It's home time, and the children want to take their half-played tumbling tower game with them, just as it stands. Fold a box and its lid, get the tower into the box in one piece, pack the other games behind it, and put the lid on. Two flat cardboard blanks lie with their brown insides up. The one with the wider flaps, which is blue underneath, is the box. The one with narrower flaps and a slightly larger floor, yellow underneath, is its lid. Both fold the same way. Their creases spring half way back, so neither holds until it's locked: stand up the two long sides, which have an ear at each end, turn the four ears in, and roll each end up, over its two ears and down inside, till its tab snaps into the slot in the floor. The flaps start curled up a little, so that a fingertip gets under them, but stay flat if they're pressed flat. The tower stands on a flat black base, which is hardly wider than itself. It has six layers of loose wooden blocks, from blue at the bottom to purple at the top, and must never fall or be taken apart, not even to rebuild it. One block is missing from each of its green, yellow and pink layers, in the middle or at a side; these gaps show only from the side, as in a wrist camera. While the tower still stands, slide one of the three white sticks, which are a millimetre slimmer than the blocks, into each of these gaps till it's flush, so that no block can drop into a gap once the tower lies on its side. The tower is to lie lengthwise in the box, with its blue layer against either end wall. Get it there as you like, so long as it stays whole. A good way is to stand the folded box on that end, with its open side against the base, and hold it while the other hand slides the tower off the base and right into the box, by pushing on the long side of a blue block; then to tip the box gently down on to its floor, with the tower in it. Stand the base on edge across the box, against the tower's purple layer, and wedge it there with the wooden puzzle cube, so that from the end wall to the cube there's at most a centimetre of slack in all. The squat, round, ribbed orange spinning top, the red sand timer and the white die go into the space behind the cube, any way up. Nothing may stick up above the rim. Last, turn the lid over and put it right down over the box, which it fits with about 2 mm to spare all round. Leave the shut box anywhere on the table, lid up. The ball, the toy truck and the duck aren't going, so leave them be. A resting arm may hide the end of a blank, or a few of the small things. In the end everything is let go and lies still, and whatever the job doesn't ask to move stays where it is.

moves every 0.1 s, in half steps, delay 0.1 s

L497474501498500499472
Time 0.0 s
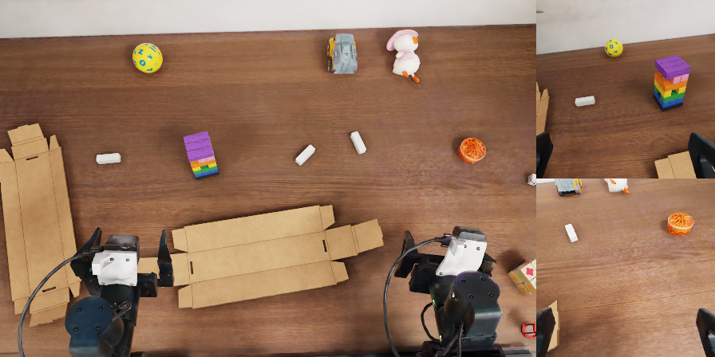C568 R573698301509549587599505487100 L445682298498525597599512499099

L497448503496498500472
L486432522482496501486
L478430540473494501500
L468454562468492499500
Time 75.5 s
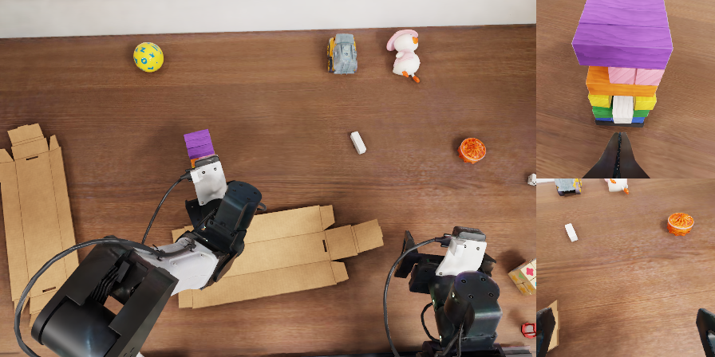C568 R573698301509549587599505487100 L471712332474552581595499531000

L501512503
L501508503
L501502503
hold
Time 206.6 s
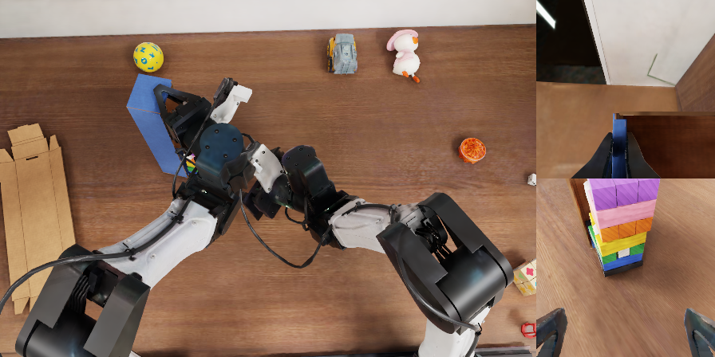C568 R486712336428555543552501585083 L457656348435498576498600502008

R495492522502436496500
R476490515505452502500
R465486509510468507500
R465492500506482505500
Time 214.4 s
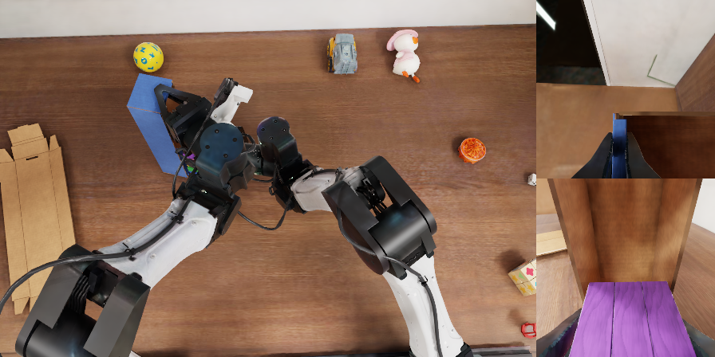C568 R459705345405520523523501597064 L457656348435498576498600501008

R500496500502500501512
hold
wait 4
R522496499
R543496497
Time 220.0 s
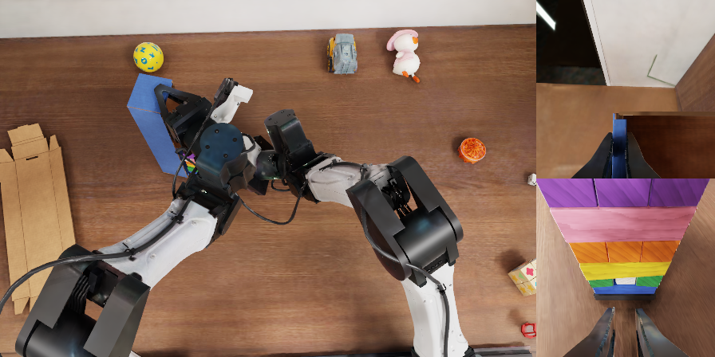C568 R474721343420556519524500597016 L457656348435498576498600501008

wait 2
R496500500
R491500500
R488502501
R487506501
R491508500
R493506501
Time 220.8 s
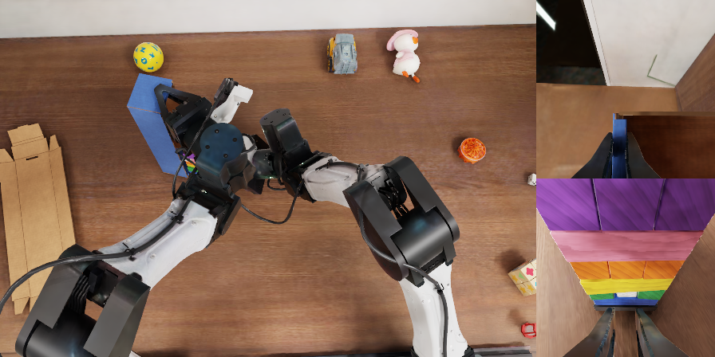C568 R472720343419556519523499597016 L457656348435498576498600501008

R493506501
R493504501
R494506499
R493506501
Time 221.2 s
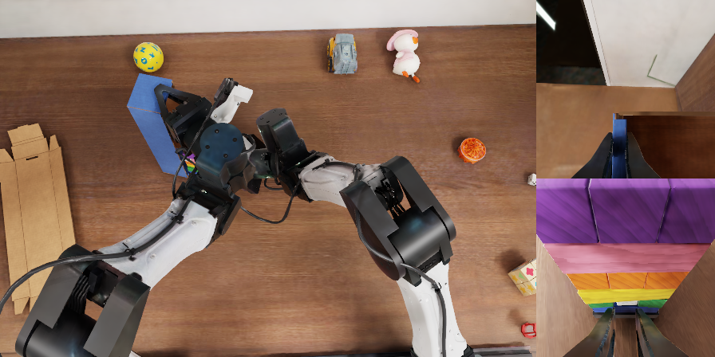C568 R471721343419556520523499597016 L457656348435498576498600501008

R489506500
R487504501
R485504500
R484504502
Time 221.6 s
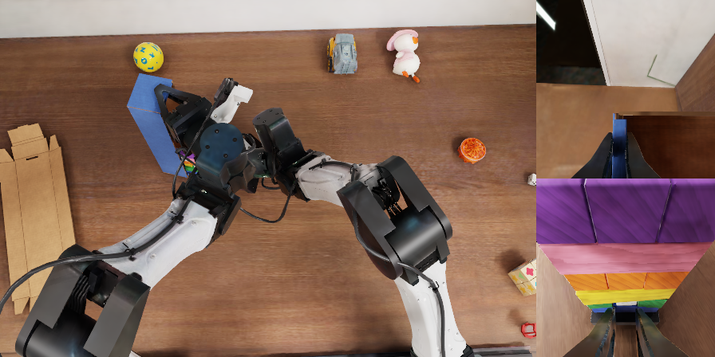C568 R469721344420556520524499597016 L457656348435498576498600501008

R484504502
R484504502
R485504500
R485504500
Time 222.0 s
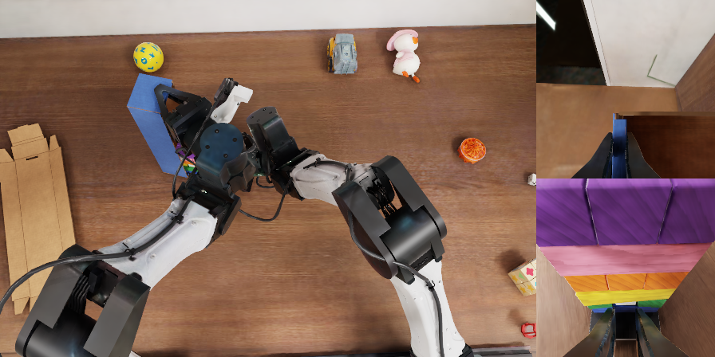C568 R467721344420556520523499597016 L457656348435498576498600501008

R485506500
R484506502
R486506502
R487506501
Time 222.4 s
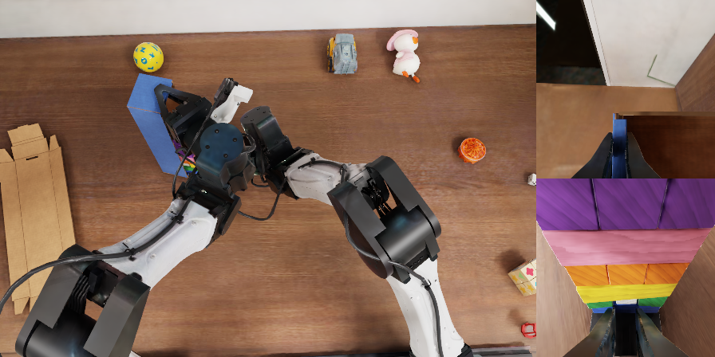C568 R464721345419556520523499597016 L457656348435498576498600501008

R487504501
R487506501
R484506502
R484506502
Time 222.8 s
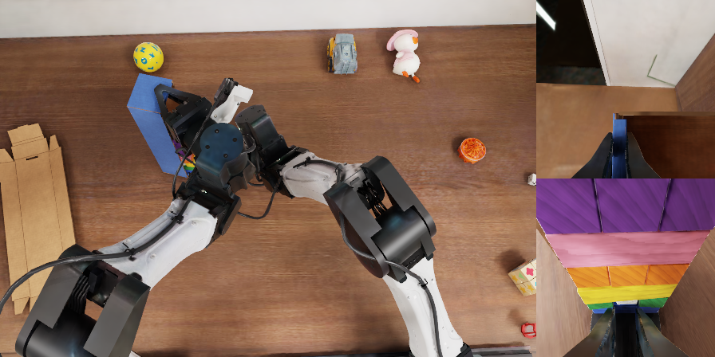C568 R462721345419556520523499597016 L457656348435498576498600501008

R484506502
R487506501
R491506500
R496506498
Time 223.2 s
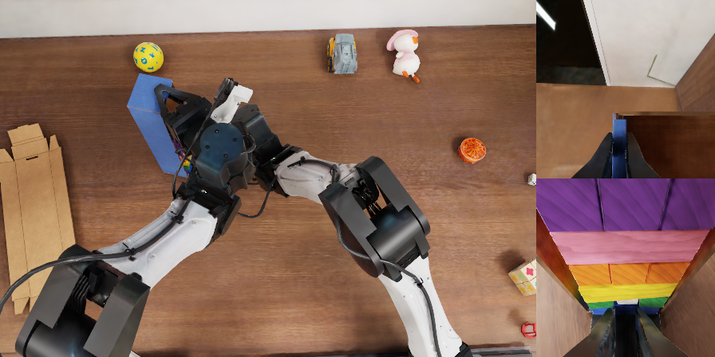C568 R459721346419556520523499597016 L457656348435498576498600501008

R498506499
R500506500
R500506500
R501506498
R501506498
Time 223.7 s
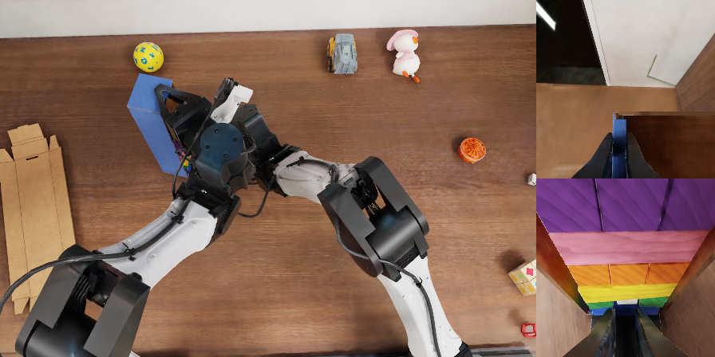C568 R459721346420556520523500597016 L457656348435498576498600501008

R501506498
R501504498
hold
hold
R498500499
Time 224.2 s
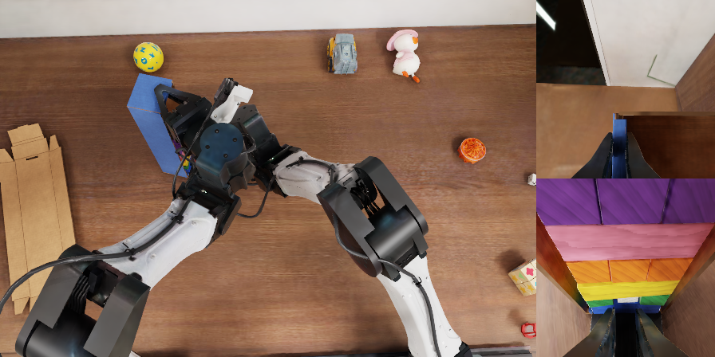C568 R459721346420556519524500597016 L457656348435498576498600501008

R496500500
R494500499
R493500501
R493500501
R493500501
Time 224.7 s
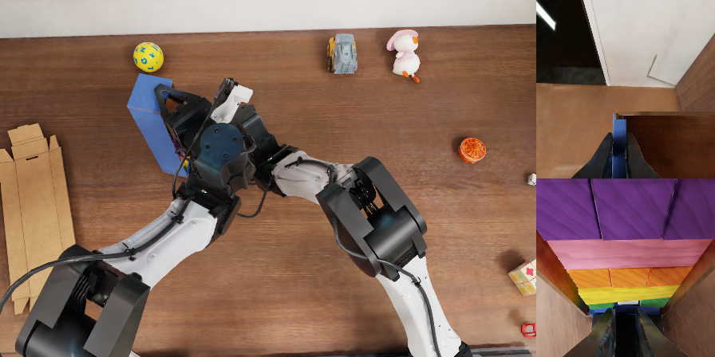C568 R458721346420557519524500597016 L457656348435498576498600501008

R495500502
hold
hold
hold
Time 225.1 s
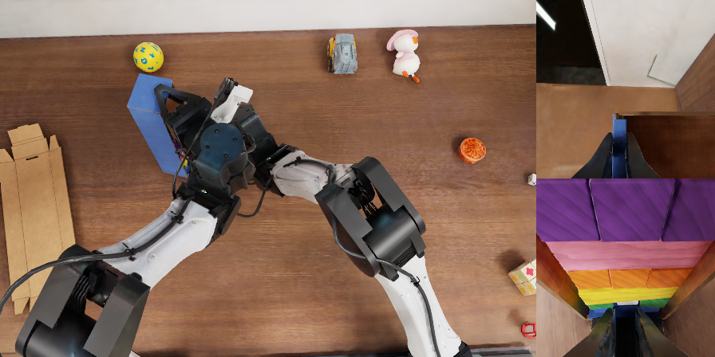C568 R458721346420557519524500597016 L457656348435498576498600501008

R525496498499500502514
R554492496501500503514 L496498498
R592472484500500500507
R624452472
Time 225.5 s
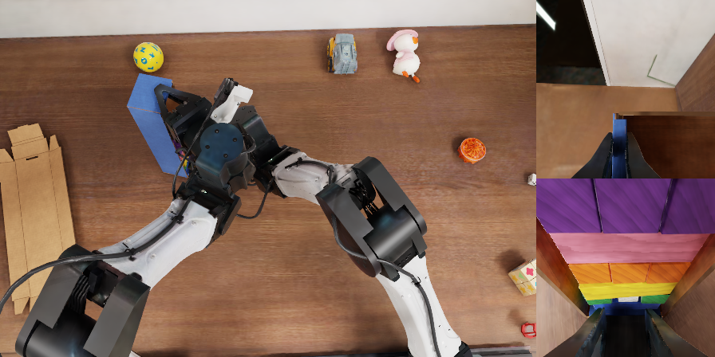C568 R460721345420556519524500597029 L457656348435498576498600501008

R630416479
R616382486505500504500
R610368503508510506500
R615376516507520503500
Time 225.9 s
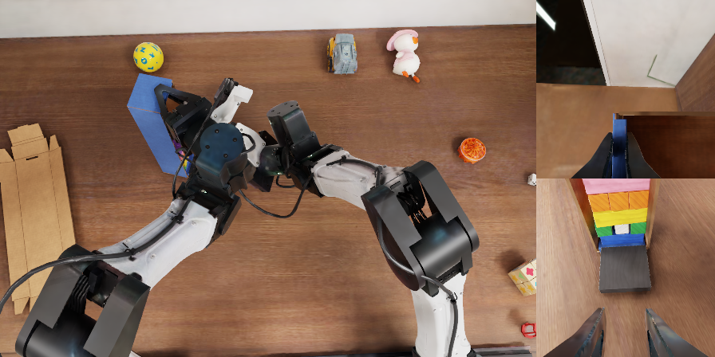C568 R479713342423561520528504596029 L457656348435498576498600501008

R633402520503532499500 L500498500503500497493
R642420519500540496500 L502498501507500494493
R648430511496546494500 L494498504508502488493
R650432507496550494500 L485498509507502484493
